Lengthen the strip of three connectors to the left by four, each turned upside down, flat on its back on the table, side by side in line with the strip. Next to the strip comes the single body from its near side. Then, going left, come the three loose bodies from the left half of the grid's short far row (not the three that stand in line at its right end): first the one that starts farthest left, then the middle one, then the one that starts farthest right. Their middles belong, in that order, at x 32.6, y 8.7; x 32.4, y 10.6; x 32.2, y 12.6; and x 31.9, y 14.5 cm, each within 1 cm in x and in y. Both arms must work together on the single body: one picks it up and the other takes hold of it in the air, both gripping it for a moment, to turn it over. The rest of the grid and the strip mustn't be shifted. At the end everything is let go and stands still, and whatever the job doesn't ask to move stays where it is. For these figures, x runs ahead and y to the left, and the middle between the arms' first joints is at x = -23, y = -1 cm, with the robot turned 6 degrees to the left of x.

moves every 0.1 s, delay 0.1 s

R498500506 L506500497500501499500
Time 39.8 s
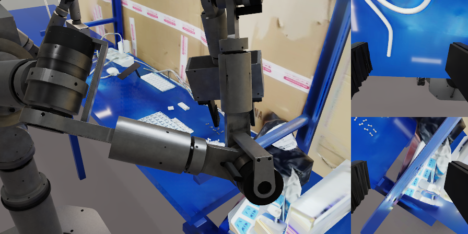C533 R537598396527594518594478473072e531588354 L401637575499600501560502420072e368620554

R496501512 L511500493
R491501527501500501500 L524501485501504498500
R488501539e504492524 L535502478502507496500
R483500552503500502500e502490532 L546503470502509495470
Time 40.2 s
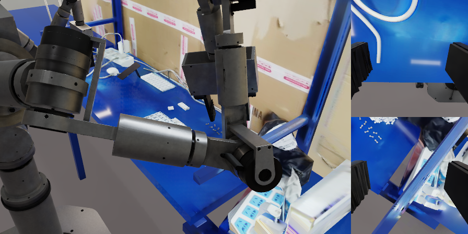C533 R533598410526594521594481472072e531587365 L413638567505600503555500416061e373620550

R481500558504500502500 L554503466502509494470
R479502563505500503500 L558503464503509493493e518496487
R478504563505500504500 L558503463503510494500e517494490
R478511563505500504500 L556503464503510494500
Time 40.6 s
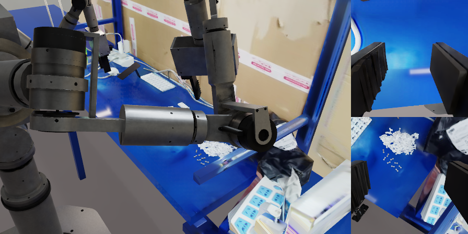C533 R525599437521594528595487470072e527587380 L438639553516599505543498410042e381619544

R478517563505500503500 L557503464502510494500
R477527562504501503500 L556503463502510494500
R477532562505501504500 L556503463503510494500e520487496
R479534555504500504500 L556503464503510494500e521484499
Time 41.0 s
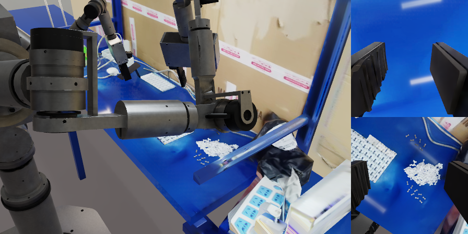C533 R517607461518592535595494468072e520592391 L459641538526597505532496405042e388616539

R481534548504500503500e469524518 L556503466503509494500
R486528535503500502500e472522513 L556503464503509493500
R488522523502500503500 L556503464503509493500
R495513511 L553504466503509494500e525476496
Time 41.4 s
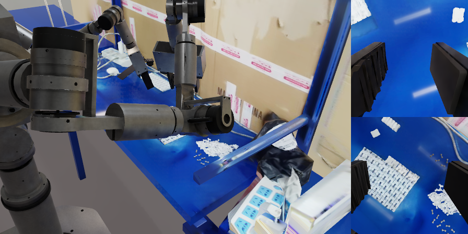C533 R511618477514591540595500468072e511599397 L484643524536593504520497402042e397609536

R498506503 L551505467503509495500e525473498
R499503501 L539511478503506496500
R499502500e491506503 L529515483502505497500
Re490507503 L515515489502503499500
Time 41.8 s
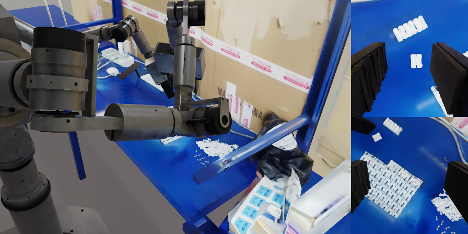C533 R511619478514591540595500467072e509600398 L502648512544590503509499400042e405602533

R499502500 L506510495e504492506
R500502500 L501505498e502493510
R500502500 L500501503
R499502500
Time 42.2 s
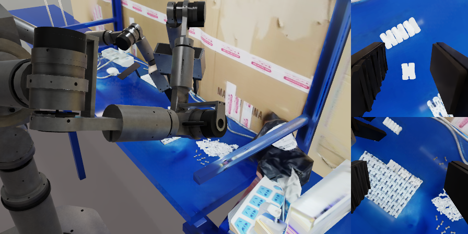C533 R511620478514591540595500467072e507601398 L503650511544590503508500400042e406600533

hold
hold
L498503500500498500484
L498505500500496500484
L498512500500495500500
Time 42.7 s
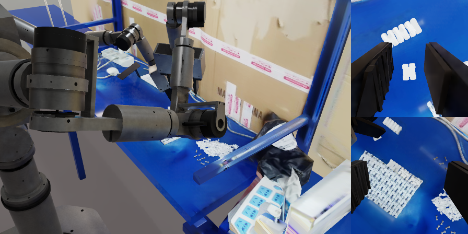C533 R511620478514591540595500467072e507601398 L503650511544590504511499401026e405600533

L498517500500494500500e499499504
Re492504503 L497518500500497501500e500497507
Re491505503 L499516502
L499511501
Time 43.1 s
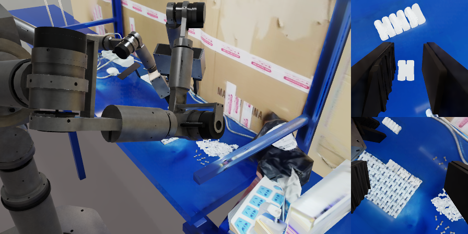C533 R511620478514591540595500467072e506602399 L503657511544590506516499401026e405601534

L499506501
L500502500e501496506
Le502495506
hold
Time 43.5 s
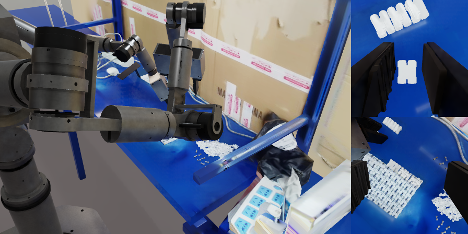C533 R511620478514591540595500467072e505602399 L502659511543590506516500401026e405600535

hold
hold
L500500500500500500485
L500500500500500500485
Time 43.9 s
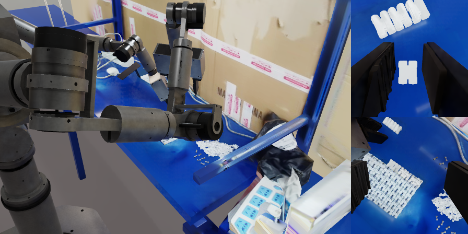C533 R511620478514591540595500467072e505602399 L502659511543590507516500401016e405600535

L499501500500500500495
hold
hold
L500498500500500500506
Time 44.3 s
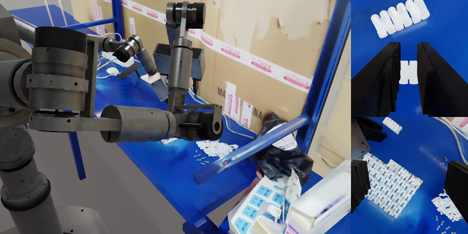C533 R511620478514591540595500467072e505602399 L502659511543590506516499401015e405600536

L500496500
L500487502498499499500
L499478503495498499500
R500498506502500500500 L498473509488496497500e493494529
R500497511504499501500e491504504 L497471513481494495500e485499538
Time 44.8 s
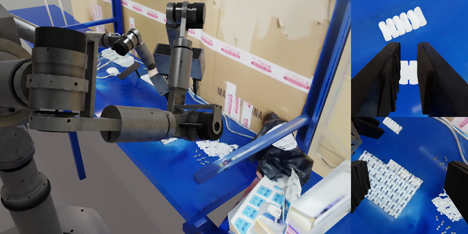C533 R511619480514590542595501468072e503602400 L501649513546589496519486403011e401600543

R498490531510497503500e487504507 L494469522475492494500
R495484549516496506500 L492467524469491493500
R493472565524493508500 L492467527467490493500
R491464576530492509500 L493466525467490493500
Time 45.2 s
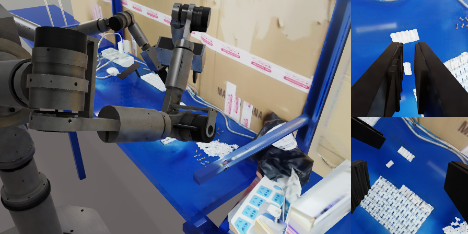C533 R510612499504578563596514476072e499603402 L499637521555577468527447419011e392603555

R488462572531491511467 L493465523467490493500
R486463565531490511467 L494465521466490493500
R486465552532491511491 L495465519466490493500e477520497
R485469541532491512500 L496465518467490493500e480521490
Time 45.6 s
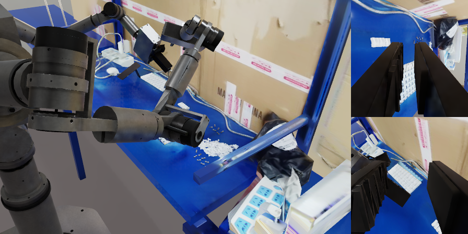C533 R504592530482532593594534507038e491606405 L497619531570544443529411466011e379611559

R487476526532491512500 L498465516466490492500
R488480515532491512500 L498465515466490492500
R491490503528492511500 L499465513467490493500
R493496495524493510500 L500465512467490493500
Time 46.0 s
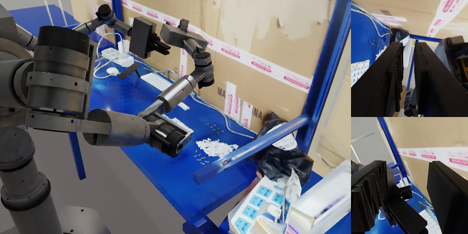C533 R500585535469489594587537533038e484608407 L496605536580511441521403511011e374618553

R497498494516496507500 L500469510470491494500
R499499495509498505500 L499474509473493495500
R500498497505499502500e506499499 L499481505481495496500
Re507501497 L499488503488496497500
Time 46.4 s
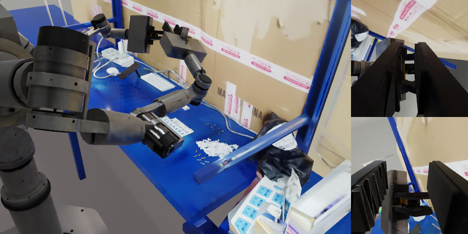C533 R498584533466470589582537543038e482607409 L496593540586482453510414550011e371624544

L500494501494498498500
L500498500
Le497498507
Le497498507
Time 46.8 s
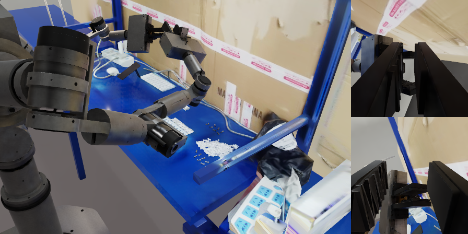C533 R499584533466470589582537543038e482607408 L496592540587479455508416554011e370625542

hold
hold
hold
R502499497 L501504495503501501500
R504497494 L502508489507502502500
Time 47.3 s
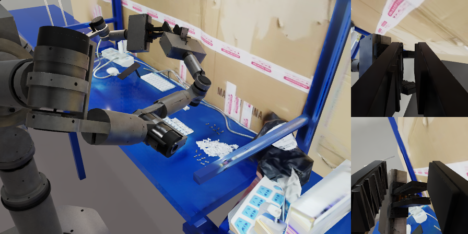C533 R499584532466470589582537543038e483608408 L496592540586480454509416553011e370625544

R509494489 L504517477514504504500
R512492485 L505525467520506505500
R510494488 L505535460527507507500
R507496492 L504542458532508509500e506489517
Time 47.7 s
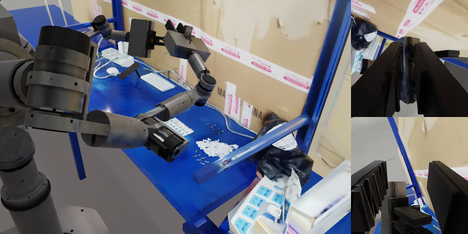C533 R503581527466470589582537543038e484609405 L499606525583507444521404519011e372622548

R503498496 L502544463533509509531e511486517
L501545468534510509531
Re506501497 L501543475534509509508
Re507500497 L500540480533509508500
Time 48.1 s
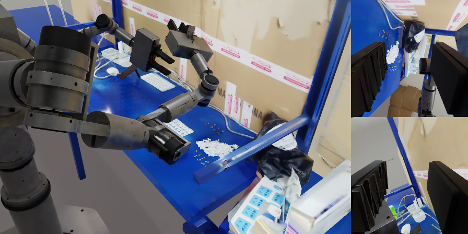C533 R503580526466470589582536543038e485610404 L499623513573541445532409473042e378617552

L500537485533509508500
L500533489533509509500
L501528495534510509500
L502523500534510508500
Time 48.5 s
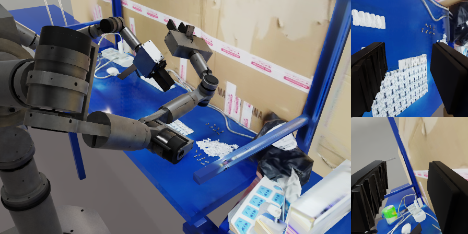C533 R503581526466470589582536543038e486610403 L498638508558573465535439429042e390608551

L504516502533509508500
L504511503533509508500
L506508504528508507500
L506508504523507506500
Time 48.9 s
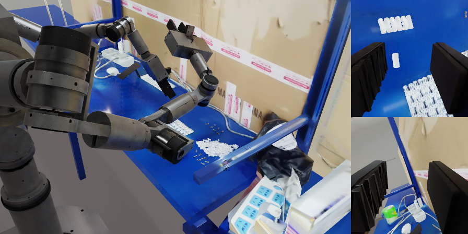C533 R503581526466470589582536543038e486610403 L499645510546589497529482406042e403598545

Re506500498 L504508503516504503500
Re506500497 L503509500510503502500
L502506500505502501500
L501502499
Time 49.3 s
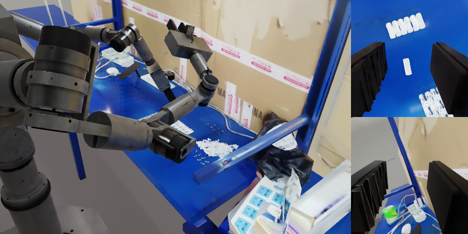C533 R503581526466470589582536543038e487610403 L500649510542590510525499403042e408594539

Le502495504
Le502495504
L501499502
hold
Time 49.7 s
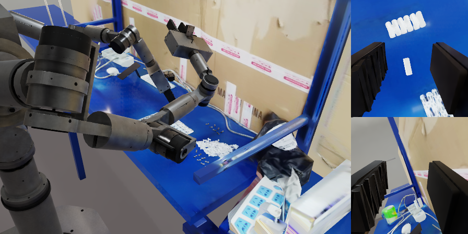C533 R503581526466470589582536543038e487610403 L500649511542590511524500403042e408593539

hold
L499500503499496500500
L498501506500492500500
L497505509500488500500
L497509511500484500500
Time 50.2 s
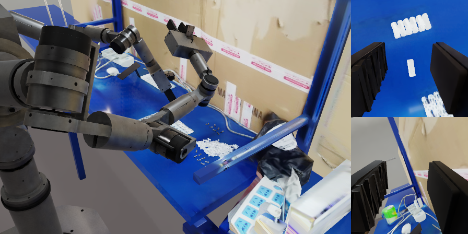C533 R503581526466470589582536543038e487610403 L500650513542590514535499406042e408593539

L498513507500490500500
L499514502500497500500e501498501
L499511501e501496504
L500506502
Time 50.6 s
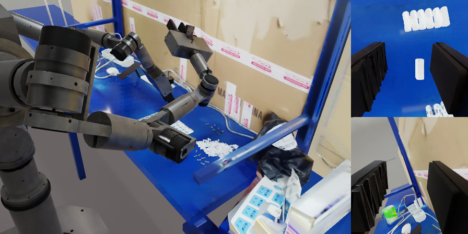C533 R503581526466470589582536543038e487610403 L499655515539590519544500410042e409594537

L500503500
hold
hold
hold
L500500501500499500489
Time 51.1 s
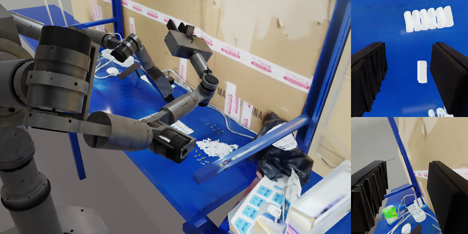C533 R503581526466470589582536543038e487610403 L499655515540590519544500410038e409594538

L499500502500499500489
L499500503
L498500504
L498499503e501494507
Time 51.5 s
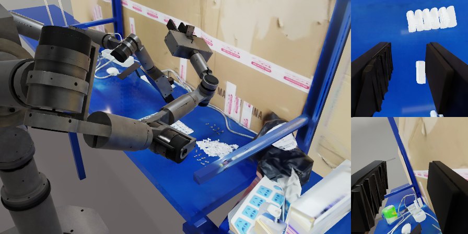C533 R503581526466470589582536543038e487610403 L499656516540590519544499410031e409593538

L499499502e502493507
L501499500
L502499496
L503498495
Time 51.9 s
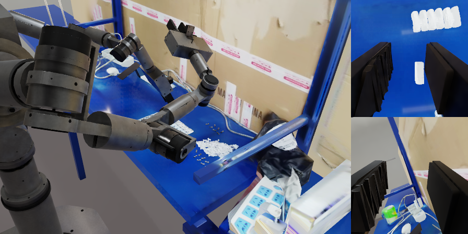C533 R503581526466470589582536543038e487610403 L499655516539590519545500411031e409592539

L503498496
L502499497
hold
hold
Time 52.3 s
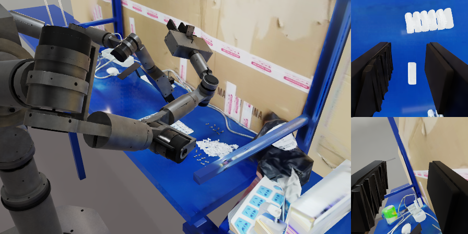C533 R503581526466470589582536543038e487610403 L500655515539590519545500411031e410591539

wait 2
L499501502
L498502504
L498503504
L498503504
L498501503
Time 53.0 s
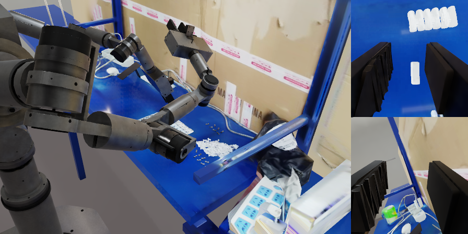C533 R503581526466470589582536543038e487610403 L499656516539590519545500411031e409592540

L498500502
L498498503e501494508
L498497505e501493509
L499496506
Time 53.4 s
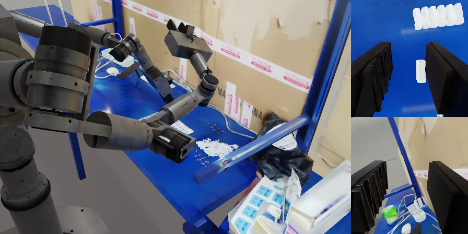C533 R503581526466470589582536543038e487610403 L498655517539590519545500411031e409591542

L498497505
L499498503
L499499502
L500499499
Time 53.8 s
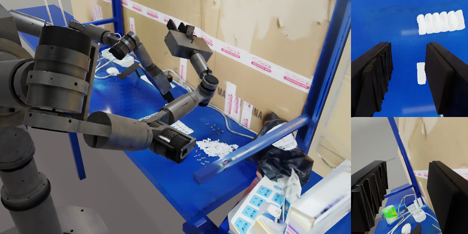C533 R503581526466470589582536543038e487610403 L498654518540590519544499410031e409590543

L502500496
L503500495
L502500495
L501500497
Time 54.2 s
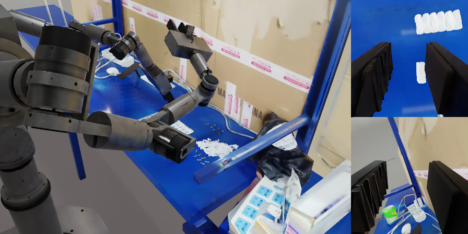C533 R503581526466470589582536543038e487610403 L498654517540590519544500410031e409590542

hold
Le502496502
Le502496502
hold
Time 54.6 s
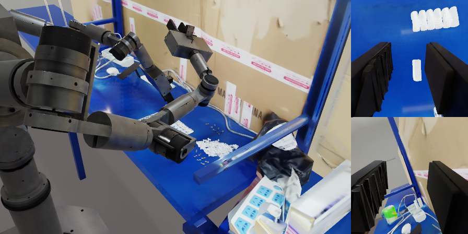C533 R503581526466470589582536543038e487610403 L498655517539590519545500411031e410589542

hold
hold
L500496500
L500493500
L501492499500504501507
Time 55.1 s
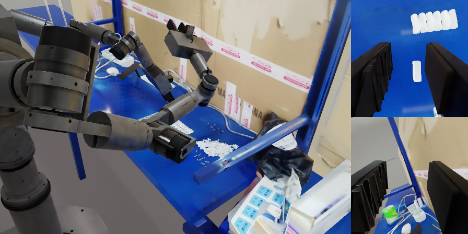C533 R503581526466470589582536543038e487610403 L499653516539590519543500410034e410588543

L501492499500507501507
L500495499500515501500
L499499497501522502500
L499502498501528503500
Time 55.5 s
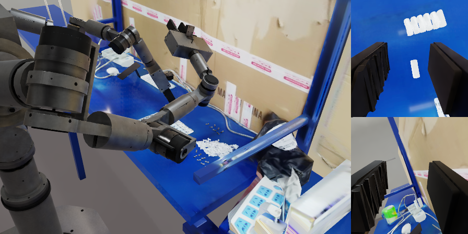C533 R503581526466470589582536543038e487610403 L498651516541591511524502403038e409587547

L500502497501533503500
L499501498501534503500
L499501497501534504500
L500501497501534504500
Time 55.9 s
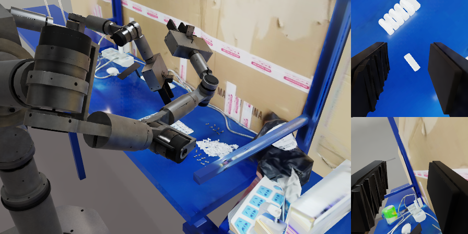C533 R503581526466470589582536543038e487610403 L498652514536593492471503404038e408584552

L500500496500535503500
L500500496500534503500e509494488
L500500497501533503500e514493479
L500503494500527503500
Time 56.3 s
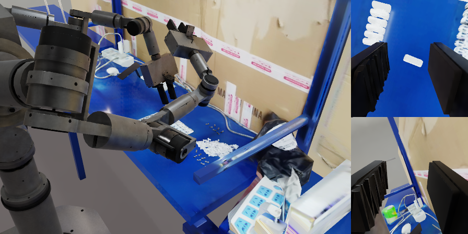C533 R503581526466470589582536543038e487610403 L498653513524594477426503433038e411581549

L500506495500521502500
L500509497500513501500
L500511498500507501500
L500509499500503501500
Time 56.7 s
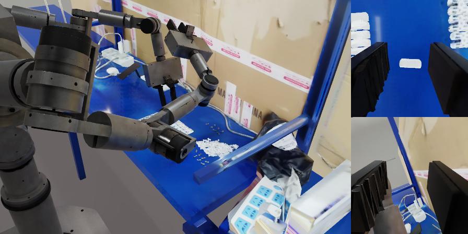C533 R503581526466470589582536543038e487610403 L497657512516595474413501450038e415579541

L500505499
L500502499
hold
hold
